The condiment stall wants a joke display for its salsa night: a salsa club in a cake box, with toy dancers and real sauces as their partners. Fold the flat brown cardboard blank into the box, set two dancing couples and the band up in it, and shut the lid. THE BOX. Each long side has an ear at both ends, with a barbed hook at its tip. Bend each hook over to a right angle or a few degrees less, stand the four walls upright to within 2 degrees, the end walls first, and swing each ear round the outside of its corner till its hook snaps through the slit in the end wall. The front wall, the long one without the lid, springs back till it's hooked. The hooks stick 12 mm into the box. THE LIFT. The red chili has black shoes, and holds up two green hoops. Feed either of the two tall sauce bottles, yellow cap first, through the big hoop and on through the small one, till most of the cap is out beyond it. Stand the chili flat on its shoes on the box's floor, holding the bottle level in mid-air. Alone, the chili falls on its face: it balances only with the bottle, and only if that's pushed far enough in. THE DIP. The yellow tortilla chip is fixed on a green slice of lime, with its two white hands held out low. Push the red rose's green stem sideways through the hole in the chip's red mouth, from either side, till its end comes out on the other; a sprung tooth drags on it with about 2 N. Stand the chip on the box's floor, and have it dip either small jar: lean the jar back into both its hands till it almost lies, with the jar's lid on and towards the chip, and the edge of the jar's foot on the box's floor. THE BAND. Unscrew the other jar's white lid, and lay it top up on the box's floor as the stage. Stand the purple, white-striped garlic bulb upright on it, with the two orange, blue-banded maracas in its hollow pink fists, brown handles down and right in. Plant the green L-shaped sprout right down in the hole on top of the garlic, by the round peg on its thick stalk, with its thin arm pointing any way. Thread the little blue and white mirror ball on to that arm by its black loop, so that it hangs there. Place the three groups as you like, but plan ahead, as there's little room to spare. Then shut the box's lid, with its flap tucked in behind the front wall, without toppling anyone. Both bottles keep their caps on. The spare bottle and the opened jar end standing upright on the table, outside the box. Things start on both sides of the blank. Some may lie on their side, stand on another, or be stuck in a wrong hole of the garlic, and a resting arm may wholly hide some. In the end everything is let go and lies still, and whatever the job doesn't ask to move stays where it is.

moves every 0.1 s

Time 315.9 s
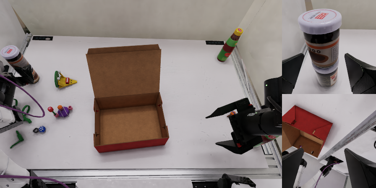C559 R564630298473591530530538413081 L383643370492487599600501508084

L498495510502498498500
L498496511502498498500
L498498511501498497500
L498498510501498497500
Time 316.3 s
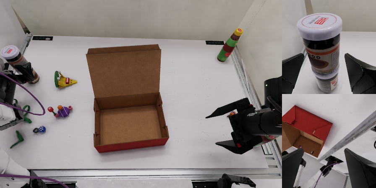C559 R564630298473591530530538413081 L382642373492485599600501508084

L498498508500498497500
L499500505500498497500
L499501504499498497500
L499501504499499497500
L499501504499499497500
L499501504499499497500
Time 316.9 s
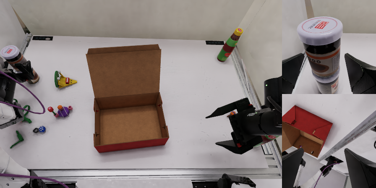C559 R564630298473591530530538413081 L382642374492484598600502508084

L499502503499499496500
L500503503499499496500
L500503503499499497500
L500503502499499497500
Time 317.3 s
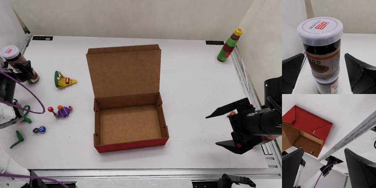C559 R564630298473591530530538413081 L382642374492484598600501508084

L499502502499499497500
L499502502499499497500
L499502502499498497500
L499502502499498497500
L499502502499499497500
L500502502499499497500
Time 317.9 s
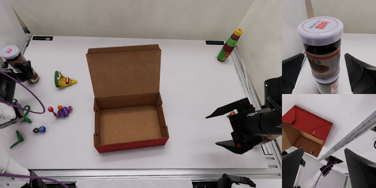C559 R564630298473591530531538413081 L382642374491484598600500509084

L500502502
L500502502
L500502502
L500502502
L500501502
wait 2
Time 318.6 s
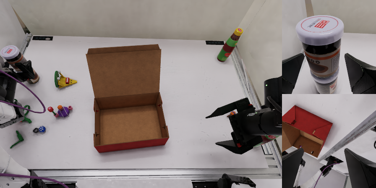C559 R564630298473591530531538413081 L382642374491485598600498509084

hold
hold
hold
hold
L500498500500500501460
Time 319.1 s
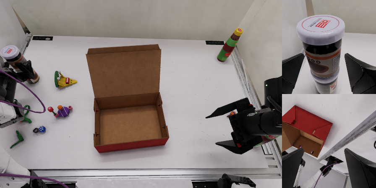C559 R564630298473591530531538413081 L382643374490486598600498510079

L500499500500500501460
L500498500500500501460
L500498500500500501460
L500498500500500501460
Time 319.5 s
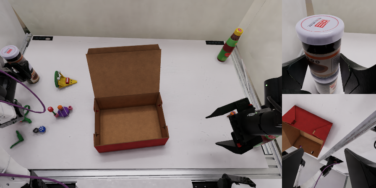C559 R564630298473591530531538413081 L382643374490486598600498510060

L500498500500500501460
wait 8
L500489499
L500479499
L499467498
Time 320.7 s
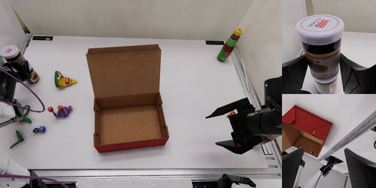C559 R564630298473591530531538413081 L382642374490489599599497510060

L499455497
L498442496505500502490
L497430495508500504490
L497428496511500505490
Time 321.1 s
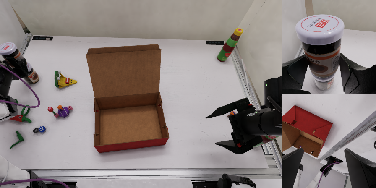C559 R564630298473591530531538413081 L383636373490496599599494510060

L497432497512500506490
L497447499511500506490
L497460499510500505490
L497465500510500505490
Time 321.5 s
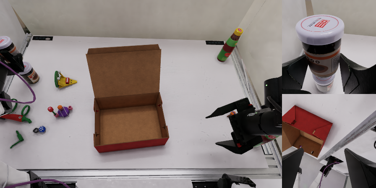C559 R564630298473591530531538413081 L383631373490497599599494510060

L497463500511500506490
L497460500513500506490
L496458500514500507490
L496457500514500507490
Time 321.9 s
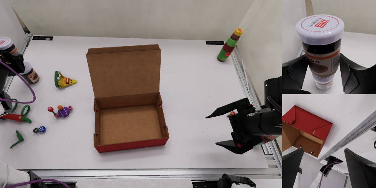C559 R564630298473591530531538413081 L383632373490498599599493510060

L496457500514500507490
L497457500514500507490
L496457500514500507490
L496457500514500507490
L496457500514500507490
L497457500514500507490
L497457500514500507490
L498458500514500507490
L498458500514500507490
L498458500514500507490
L498458500514500507490
L498458500514500507490
L498459500513500507490
L498465500512500506490
L498475500509500504490
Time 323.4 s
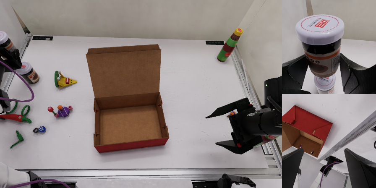C559 R564630298473591530531538413081 L383624373490490599599496510060

L498486499506500503490
L498492499504500502490
L498493499504500502490
L498493499504500502490
L511494492503499500490
L524495486501498499490
L527496484
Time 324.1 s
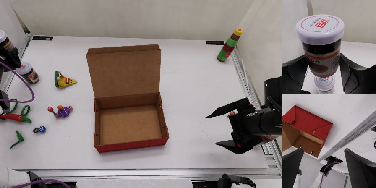C559 R564630298473591530531538413081 L385621371489488599599497511060

L535500480499498497490
L536507480497497495490
L537518476493495493490
L526520482493495494490
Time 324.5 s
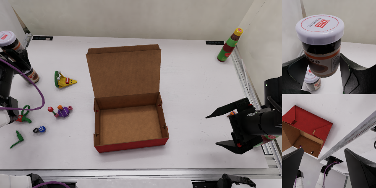C559 R564630298473591530531538413081 L398618365490488599599495510060

L525519482493495494490
L524520480493494494490
L531524476492494493490
L528521481493496494490
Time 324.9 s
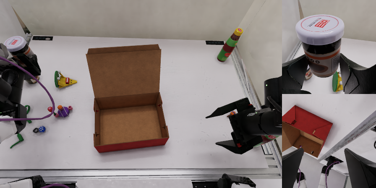C559 R564630298473591530531538413081 L408618360487491599599493512060

L526519481494496494490
L524520480494496494490
L530524475492495494490
L526523480493497495490
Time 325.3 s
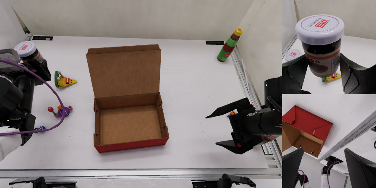C559 R564630298473591530531538413081 L418618354487493599599490512060

L525521481494497495490
L523523480493496496490
L529526476492496496490
L525524480493498496490
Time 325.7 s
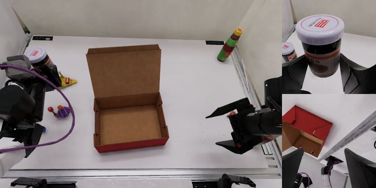C559 R564630298473591530531538413081 L429618348488495599599488512060

L524522480493498497490
L522524480493497497490
L528527476492497498490
L525526481493498498490
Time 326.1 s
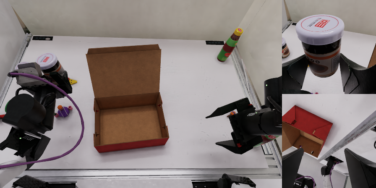C559 R564630298473591530531538413081 L439618341490496599598485509060

L523525481493498499490
L521526480493497500490
L527526476492497501490
L523524480493499501490
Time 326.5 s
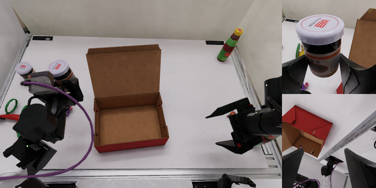C559 R564630298473591530531538413081 L450618335493498600599484506060

L521524481493498502490
L520524480494497503490
L527524476494498503490
L525523480495500503490
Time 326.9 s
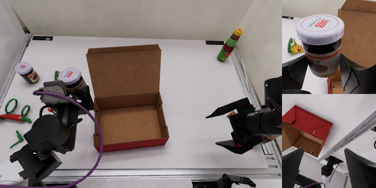C559 R564630298473591530531538413081 L459619328497499600599484503060

L522523482495499504490
L522523482495498505490
L530523478495500506490
L527520482496501505490
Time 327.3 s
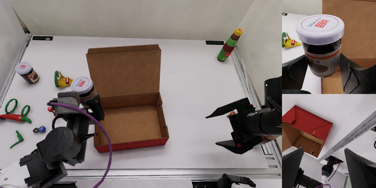C559 R564630298473591530531538413081 L468622321501501600599486499060

L526516483498501505490
L526512482499500505490
L533511478499502505490
L529511481499502505490
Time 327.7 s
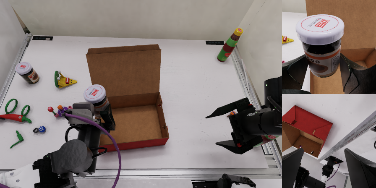C559 R564630298473591530531538413081 L478623314506501600599487494060

L528512482499502506490
L526513481500501508490
L534515476500504510490
L529515480500504509490
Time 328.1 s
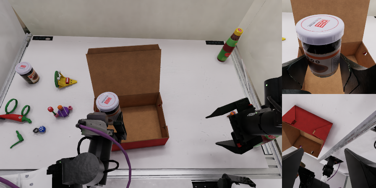C559 R564630298473591530531538413081 L487623308511500599599488489060

L528515481500504510490
L528514480500504510490
L536515475501506511490
L530517479501506511490
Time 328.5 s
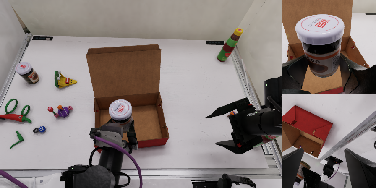C559 R564630298473591530531538413081 L497622301517500599598490483060

L530519479501506513490
L530519479501506513490
L537517474502508513490
L531519478502507513490
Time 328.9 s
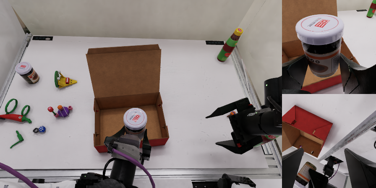C559 R564630298473591530531538413081 L506623294524499597597494476060

L530522478502507514490
L531521477503507515490
L536520474503509515490
L531521476503509515490
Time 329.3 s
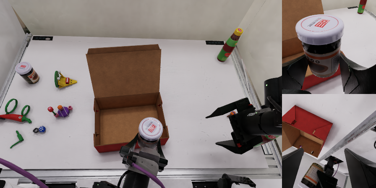C559 R564630298473591530531538413081 L515623288530499595595499470060

L526523480503508515490
L523523483503507514490
L524524483503508515490
L523525483504508515490
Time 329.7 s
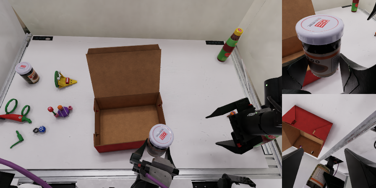C559 R564630298473591530531538413081 L521623284534499594594501466060

L520525485504508515490
L517525488503507514490
L515524489503506513490
L515523489503506512490
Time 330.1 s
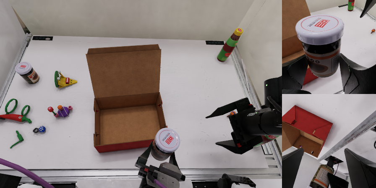C559 R564630298473591530531538413081 L524623281537499593593504463060

L515525489503506513490
L515526488503507514490
L514525489503507513490
L512524491503506513490
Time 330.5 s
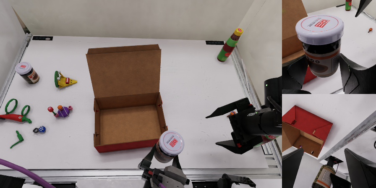C559 R564630298473591530531538413081 L526623280539499592592505461060

L510525492503505513490
L508526494503504513490
L508526494503504513490
L507526494503504513490
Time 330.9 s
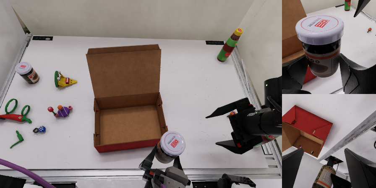C559 R564630298473591530531538413082 L527623280539499592592506461060

L507526494503504512490
L507526494503504512490
L507525494502504512490
L507525494502504511490
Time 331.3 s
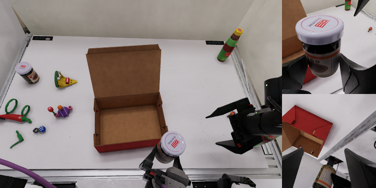C559 R564630298473591530531538413082 L527624280539499592592507461060

L507524494502504511490
L507524494502504511490
L507524494502504511490
L507524494502504510490
L507524494502504510490
L507524494502504510490
L507524494502504510490
L507524494502504510490
L507524494502504510490
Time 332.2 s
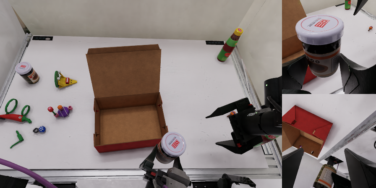C559 R564630298473591530531538413082 L527625279540500592591509460060

L506522494502504510490
L503516496501503508490
L500509499501502505490
L498504501
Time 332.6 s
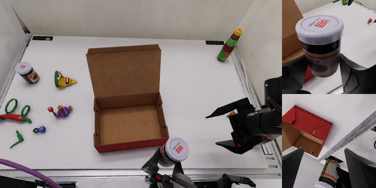C559 R564630298473591530531538413082 L529629278543501590589516457060

L497503501
L496503501
L496503502
L496503502
L496503502
L496503502
L496503502
L496503502
L496503502
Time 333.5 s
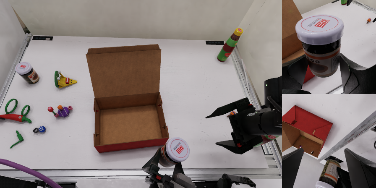C559 R564630298473591530531538413082 L529629278544501590588516456060

L496502502
L496501502
L497500501
L498499501
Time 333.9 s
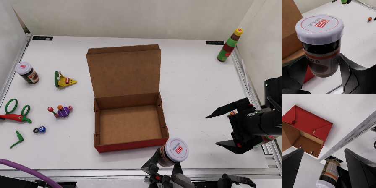C559 R564630298473591530531538413082 L529630278544502590588517456060

L498499501
L498499501
L498499501
L498499501
L498499501
L498499501
L498499501
hold
hold
L500498501
L500498501
L500498501
L500498501
L500498501
L500498501
L500498501
L500498500
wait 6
R486498498495498501500 L500510504
R472496496491497502500 L501522507500499499490
R460495491486496503500 L501535507
R457496488484499503500 L501547505
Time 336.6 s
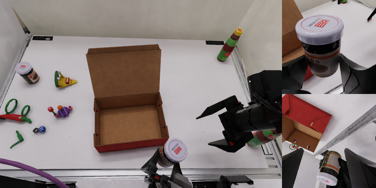C559 R555629296468593521538532413082 L529635278544501590589516457060

R461497486483502503500 L500549505
R462500482483504501500 L500540504
R466501480483505500500 L501529504499500497490
R469502479485506499500 L500523504499500496490
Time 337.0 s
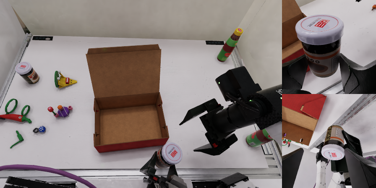C559 R542629291467594505542520411082 L529647279543502590588519457060

R475502482486507499500 L500520504
R485501488490507499500 L499517503
R489501489492508498500 L499515503
R491501489493507498500 L499513503
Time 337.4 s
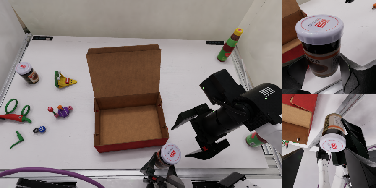C559 R536630287467595499539512409082 L529649279543502590589517458060

R490501487494506497500 L499513503
R493501489494506497500 L499514503
R495502490494506497500 L498514503
R496502491495506496500 L498513503
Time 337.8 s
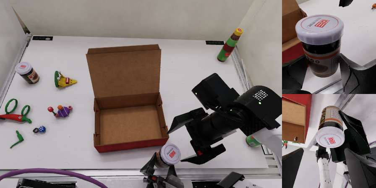C559 R533630284468595496537509408082 L529651279543501590589516458060

R496502491495506496500 L498513503
R498502493496505497500 L498512503
R500501494496506496500 L498512503
R501501494496507495500 L498511503
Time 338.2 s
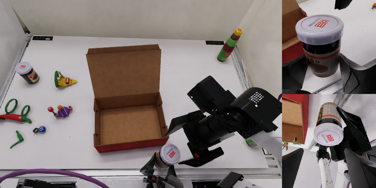C559 R531630282469595495535506406082 L529651279543501590589515458060

R502501494497506495500 L498510503
R503501496497505496500 L498510503
R504501498498504497500 L498510503
R504501498498503497500 L498510503
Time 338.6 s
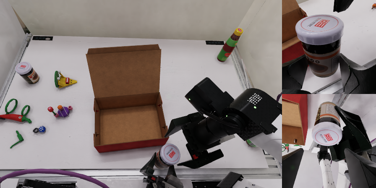C559 R531630282471596495533505406082 L529651279543501590589515458060

R503501498498502497500 L498510503
R503501497498502498500 L499510503
R503501497498502498500 L501506501
R503501497498502498500 L502502499
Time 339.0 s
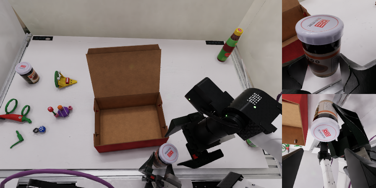C559 R531630282471596495532504405082 L528654280542502591589517458060

R503501497498502498500 L502499499
R503501497498502498500 L502499499
R503501497498502498500 L502499499
R503501497498501498500 L502499499
R503501497 L502499499
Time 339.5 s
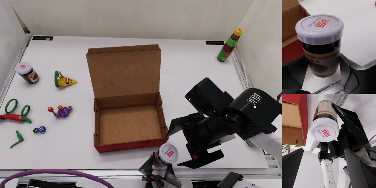C559 R531630281472596494531503405082 L528654280542502591589517458060

R502500498 L502499499
R502500499 L502499499
hold
hold
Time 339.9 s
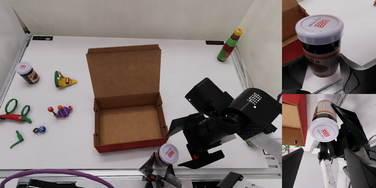C559 R532630281472596494531503405082 L528654280543502590589517457060

hold
hold
R500509500500501499500
R499516500
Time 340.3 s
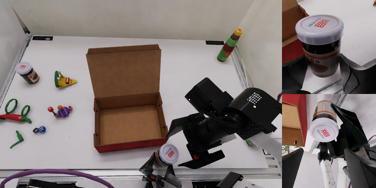C559 R532630281473596493531502405082 L528654280543502590589517457060

R499517500
R499521499499502499500
R498519500
R497519500
